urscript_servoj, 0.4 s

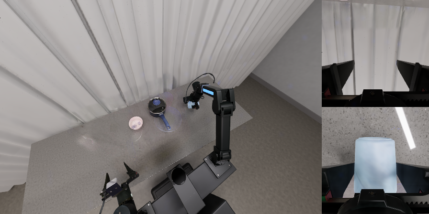R joints -25 137 99 -48 0 -82, 414 -444 80, 5 -2 -100, -84 54 -5, 70. L joints 0 5 1 -3 -1 -1, 246 251 281, 99 0 -15, -1 100 -3, 85. Camera 127 69 884, 44 -27 -85, -52 -85 0
servoj([-0.4335, 2.3900, 1.7223, -0.8342, -0.0072, -1.4355]) # right
rq_move(46) # right
servoj([-0.0045, 0.0851, 0.0136, -0.0544, -0.0117, -0.0235]) # left
rq_move(0) # left

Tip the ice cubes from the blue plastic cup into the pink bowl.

servoj([-0.5594, 2.5605, 1.8606, -0.8603, -0.0436, -1.5379]) # right
rq_move(78) # right
